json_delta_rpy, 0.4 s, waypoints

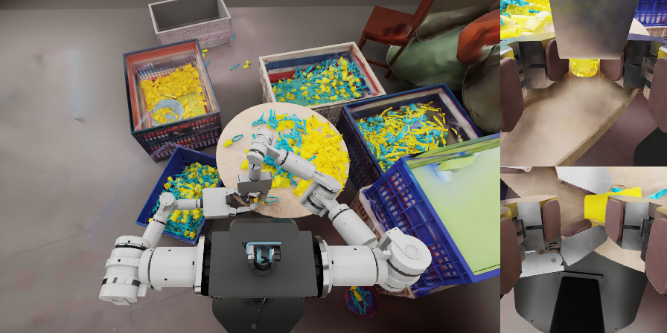R 380 21 44, 0 1 -100, 8 -100 -1, 51. L 384 4 19, 12 -98 -17, -99 -12 -1, 29. Camera -102 27 1354, 46 1 -89, 0 -100 -1

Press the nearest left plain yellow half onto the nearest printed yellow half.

{"right": {"position": {"x": -0.3, "y": 0.4, "z": -4.5}, "rotation": {"roll": -0.1, "pitch": -0.2, "yaw": 0.0}}, "left": {"position": {"x": 0.1, "y": 0.2, "z": 0.1}, "rotation": {"roll": 0.0, "pitch": -0.1, "yaw": 0.0}, "grip": 0.28}}
